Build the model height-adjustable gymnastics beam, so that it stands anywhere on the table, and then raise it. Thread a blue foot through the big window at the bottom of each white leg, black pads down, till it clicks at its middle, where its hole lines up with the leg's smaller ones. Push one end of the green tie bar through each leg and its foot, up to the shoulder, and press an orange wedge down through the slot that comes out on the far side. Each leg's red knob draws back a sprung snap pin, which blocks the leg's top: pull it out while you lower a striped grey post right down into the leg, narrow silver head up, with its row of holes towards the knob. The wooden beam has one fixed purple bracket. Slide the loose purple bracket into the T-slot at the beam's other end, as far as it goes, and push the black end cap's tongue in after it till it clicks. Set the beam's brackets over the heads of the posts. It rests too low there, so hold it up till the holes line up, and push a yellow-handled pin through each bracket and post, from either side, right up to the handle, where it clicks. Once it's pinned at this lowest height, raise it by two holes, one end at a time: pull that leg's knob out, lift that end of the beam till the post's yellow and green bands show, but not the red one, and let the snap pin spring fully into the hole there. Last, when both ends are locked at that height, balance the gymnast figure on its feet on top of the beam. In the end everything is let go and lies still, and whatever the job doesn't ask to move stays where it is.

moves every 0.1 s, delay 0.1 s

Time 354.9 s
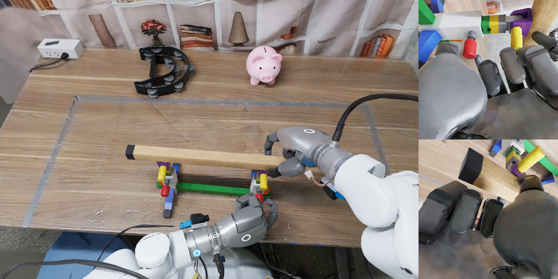C557 R530644326473596501490499401027e605620223 L527670312533543584586449492032e399634233

R502506500499501502490
R502507499
R503507499
R500500500500500500490
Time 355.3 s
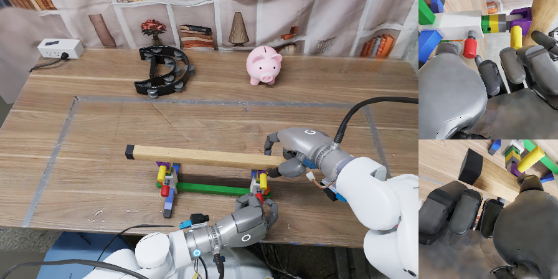C557 R530644326471596502490500400027e604621221 L527670312533543584586449492032e399634233

hold
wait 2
R501501499
R502501498
R501501498499500500517 L499499499
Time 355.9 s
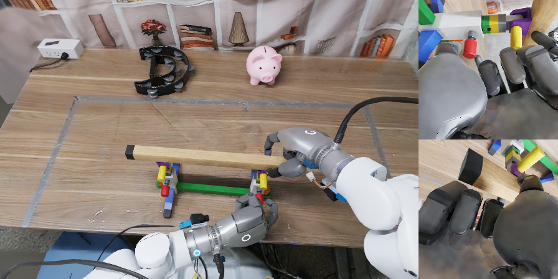C557 R530644326471596502490500400027e604621221 L527670312533543584586449492032e399634233

R501501498499500500517 L499498499
R501499499500500500514 L493488492
L488481487
R500499498 L489482488
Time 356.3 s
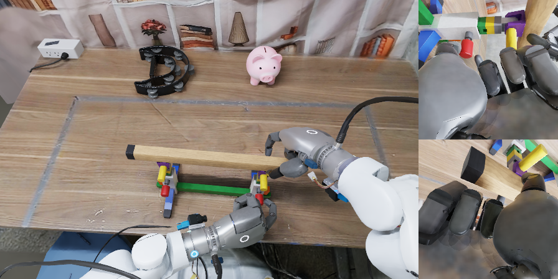C557 R531643326471596503490500401038e605620221 L525667311533543584586450493032e397633232

R502493498 L494490493
R503489498 L497496496
R504486500 L498498497
R504488499 L498498498
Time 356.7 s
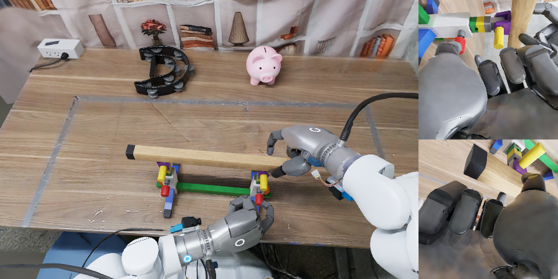C557 R532640325471596502490499401038e605620221 L523663308533543584586449492032e393630231

R503491499 L498499498
R502493499 L499499498
R502494499 L499499498
R502493500
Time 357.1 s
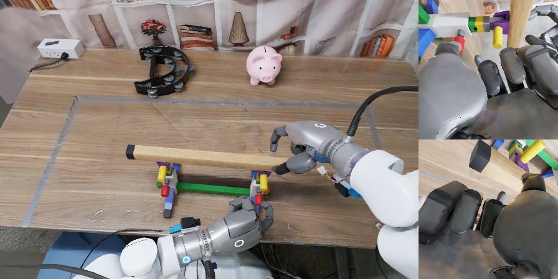C557 R533637325471596503490500401038e606619222 L522662308533543584586449492032e392630231

R502493500
R501494499
R500498499e505494502
Re504494501
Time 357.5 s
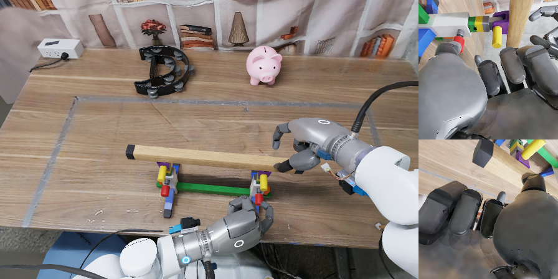C557 R533634325471596503490500401038e606619223 L522662308533543584586449492032e392630230

hold
hold
hold
R514500495503503503495
R529499491507507506495
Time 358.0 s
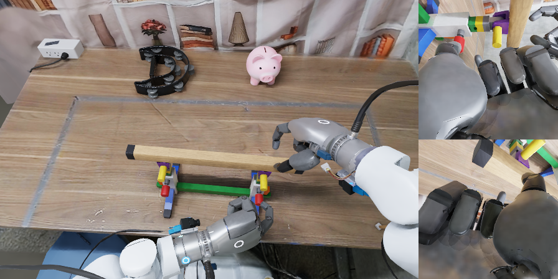C557 R534634325470595504490501401038e606618220 L522662307533543584586449492032e392629230

R534501490507509505500
R535504488506509505500
R536506487506508505500
R538509485505508505500
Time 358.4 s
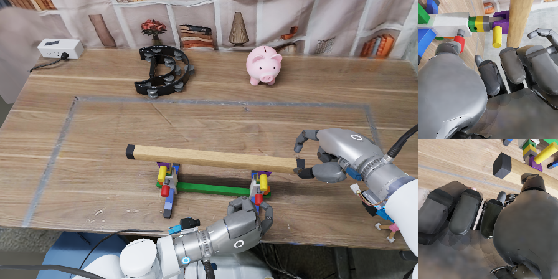C557 R545634321464591518479511403036e599621198 L522662307533543584586449492032e392629230

R528507490503506503500
R527509489502505503493
R530509487503506505493
R538514485503508505500
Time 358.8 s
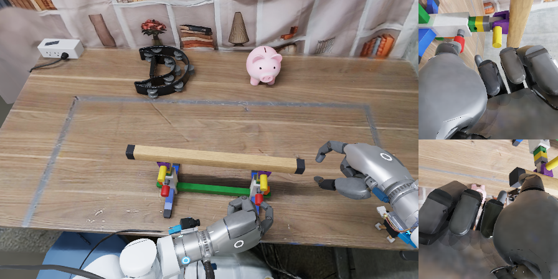C557 R556635316460587527471516406030e590620181 L522662307533543584586449492032e392629230

R527510490502505503500
R526511489501505504500
R530511487503506505500
R537517484502507505500
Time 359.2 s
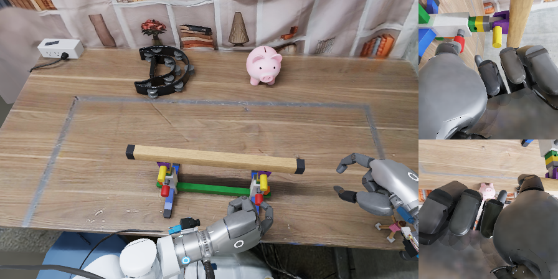C557 R567638312456583535463518409028e583618171 L522662307533543584586449492032e392629230

R526513489501505504500
R526513489501505504500
R528513487502506505500
R535518485502508506500
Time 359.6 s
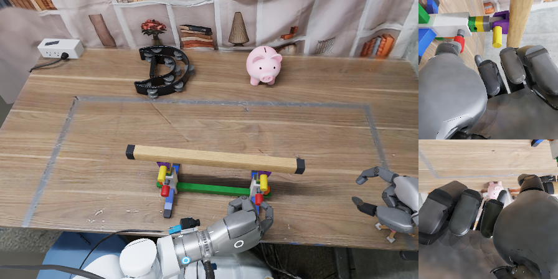C557 R577642307454579541455519413028e577616165 L522662307533543584586449492032e392629230

R525513489501505504500
R525515489501505504500
R528515488502507506500
R534521485501508507500
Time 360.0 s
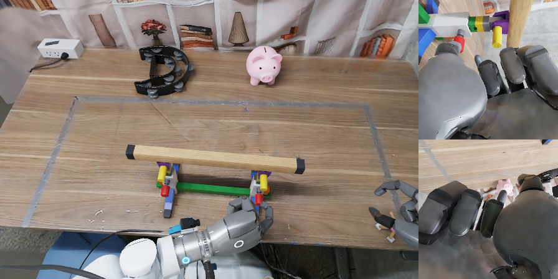C557 R587647302452574548447519417028e573615163 L522662307533543584586449492032e392629230

R524515490501505505500
R524516491501506505500
R527517490502508507500
R532522487501509508500
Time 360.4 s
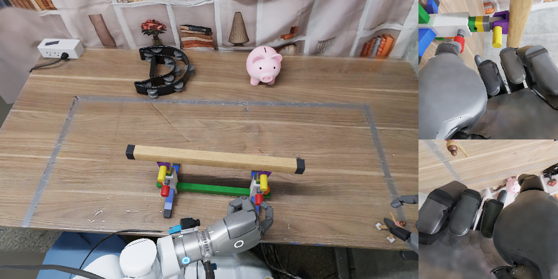C557 R597653298450568554439516423028e571616162 L522662307533543584586449492032e392629230

R522516491501506505500
R522517493501507506500
R524519493502509509500
R525524492501509509500
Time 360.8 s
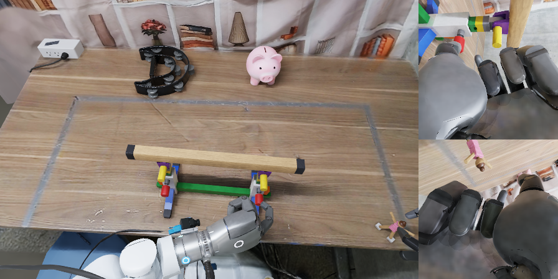C557 R607659294450562561430512430028e569618164 L522662307533543584586449492032e392629230

R516516495501506505500
R512513498501505505500
R511513498501506506500
R511515498500506506500
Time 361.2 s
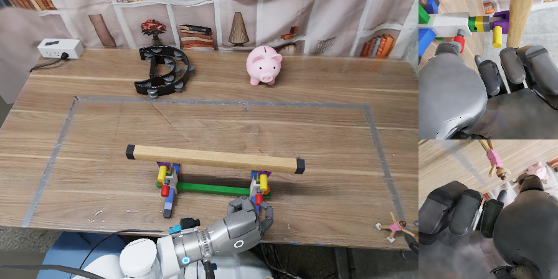C557 R614665292451556566423507437028e568621166 L522662307533543584586449492032e392629230

R509513498500505505500
R507510499501504503500
R506508499501503503500
R505507499500503503500
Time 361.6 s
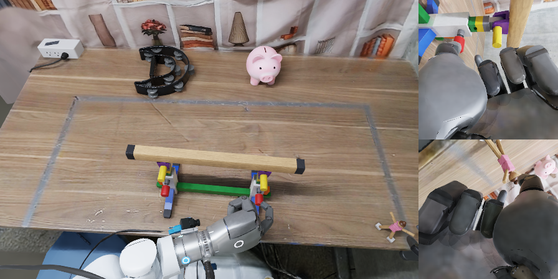C557 R617669292452553570419503442028e567623168 L522662307533543584586449492032e392629230

R503505499
R503506499500502502500
R504506500501502503500
R504507499500502503500
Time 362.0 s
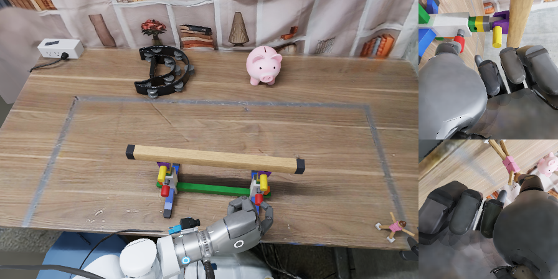C557 R619671292452551571417501444028e566624168 L522662307533543584586449492032e392629230

R502505499
R500503500
R500502500
hold
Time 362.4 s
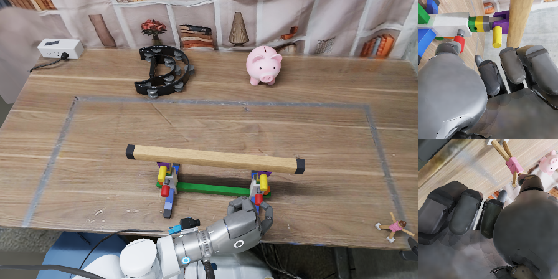C557 R619672291453551572416500445028e566625169 L522662307533543584586449492032e392629230

hold
R493509508500501500500
R486517517
R485516518501501501500
R490511514
R493509509
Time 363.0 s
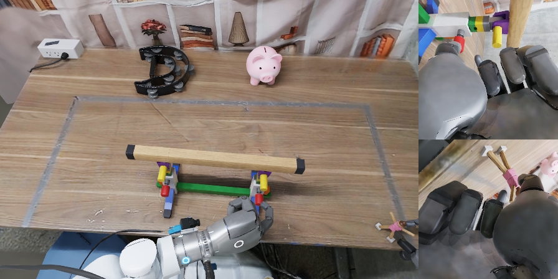C557 R615677297453550573416500446028e564628173 L522662307533543584586449492032e392629230

R495508508
R497505504500500500487
R499502501500500500487
hold
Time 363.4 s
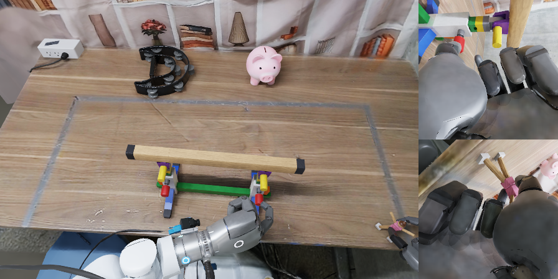C557 R614680300453550573416500446017e564630175 L522662307533543584586449492032e392629230

hold
hold
hold
R500500500500500500486
R500500500500500500486
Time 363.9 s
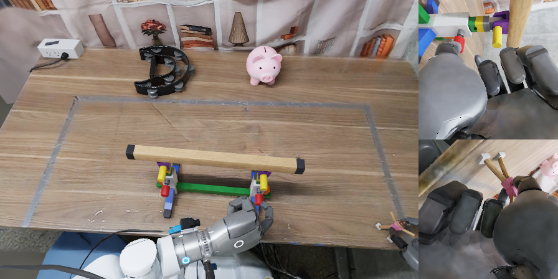C557 R614680299453550573416500446013e564630175 L522662307533543584586449492032e392629230

R500500500500500500491
R500500500500500500491
R500500500500500500491
R500498500
R500496500
R500481500
R500468499
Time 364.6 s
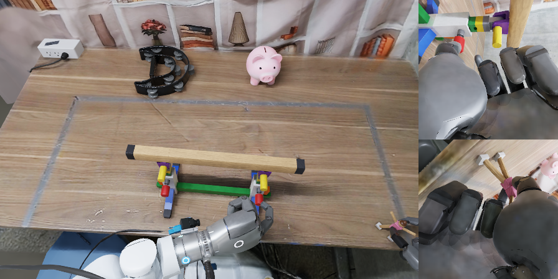C557 R614678300453550573416500446012e564629174 L522662307533543584586449492032e392629230

R501470500
R500479500
R500490499
R500496499
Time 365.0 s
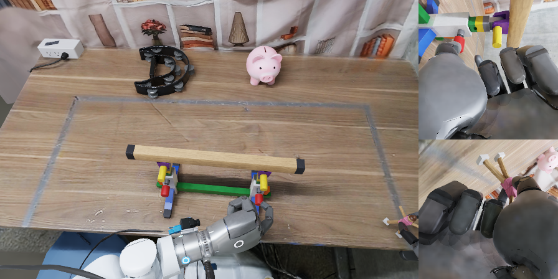C557 R614669300453550573416500446012e563627170 L522662307533543584586449492032e392629230

hold
hold
R488479502500495500491
R477458505500491500491
R468448508501489499491
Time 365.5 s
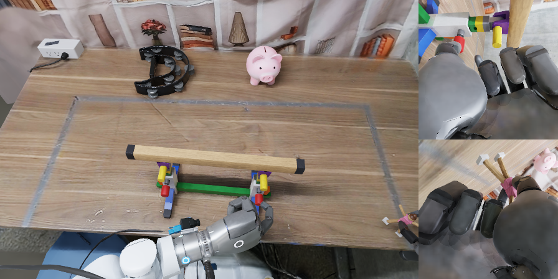C557 R611664300450550571418499443012e563625169 L522662307533543584586449492032e392629230

R464451509501489499491
R460455510501489499491
R458457511501489499491
R455460511500489499491
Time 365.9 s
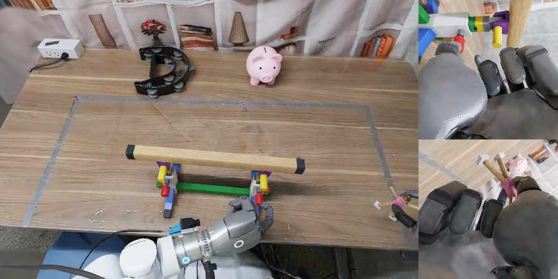C557 R596645304440549563427500431012e566621165 L522662307533543584586449492032e392629230

R453462511500489499491
R451464511501490499491
R449467512501490500491
R455474510501491500491e515500507
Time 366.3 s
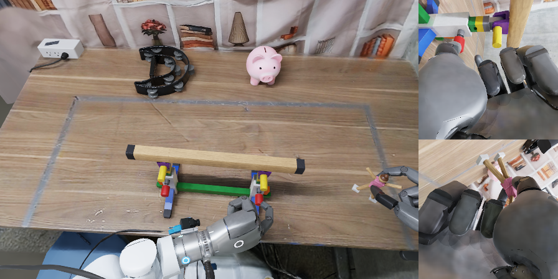C557 R578631309432550554438500422012e570619165 L522662307533543584586449492032e392629230

R462478510501492500491e515501508
R466482508500493500491
R476486506501495500491
R475487506501495500491
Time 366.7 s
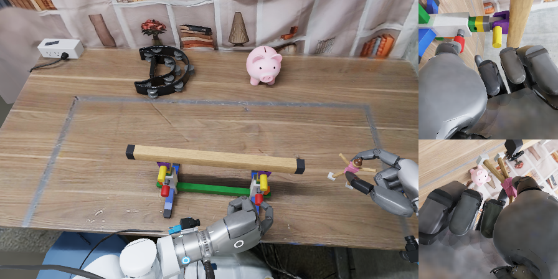C557 R564624313427550547446500416012e575620168 L522662307533543584586449492032e392629230

R470488508500494500491
R463484509501493500491
R474489506501495500491
R474490506501495501491
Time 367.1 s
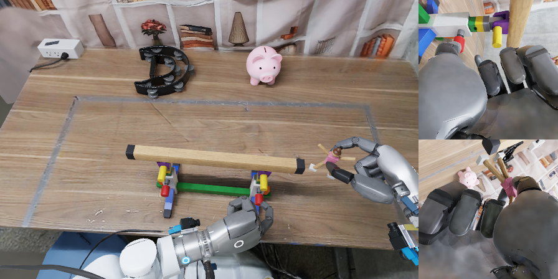C557 R553619316424550541452500412011e579622173 L522662307533543584586449492032e392629230

R469491508501494500491
R462488509501492500491
R474491506501494501491
R474494506501494501491
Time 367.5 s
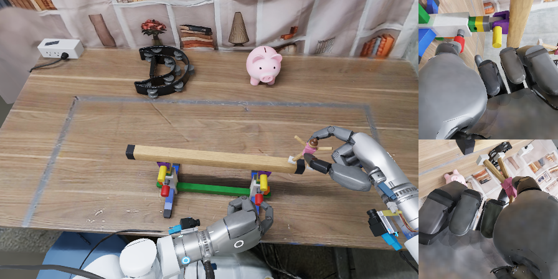C557 R542616319421550535459500409011e584625180 L522662307533543584586449492032e392629230

R468497508500493500491
R463496509500492500491
R474496506501494500491
R475501506501493500491
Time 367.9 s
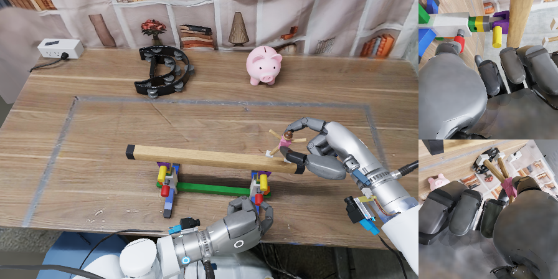C557 R530615322418550528468500405011e588627189 L522662307533543584586449492032e392629230

R473507508500492500491
R472507508500492500491
R476506507500494500491
R485504504500496500491
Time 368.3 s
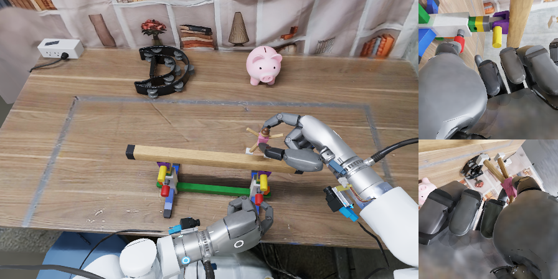C557 R520616325415550520478500403011e590629198 L522662307533543584586449492032e392629230

R489506503500497500491
R490508503500496500491
R491508503500496500491
R493506503
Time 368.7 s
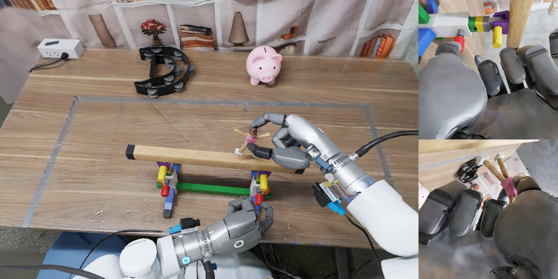C557 R516619326414549515483500401011e591630202 L522662307533543584586449492032e392629230

R494505502500498500491
R494505502501497500491
R495506503
R495506503500498500491
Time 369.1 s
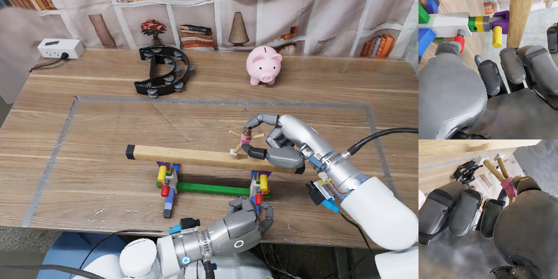C557 R513621327414549513486501401011e591631204 L522662307533543584586449492032e392629230

R496503502
R498501501
hold
hold
